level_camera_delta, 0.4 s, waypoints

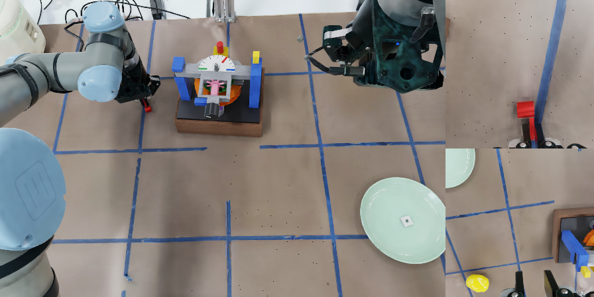R 180 411 329, 0 96 28, -100 -2 9, 24. L -265 787 524, 1 100 0, -98 1 -22, 8. Camera 802, -5 91 42, 100 5 0

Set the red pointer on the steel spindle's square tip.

R500500500500500500501 L502476498501499500492
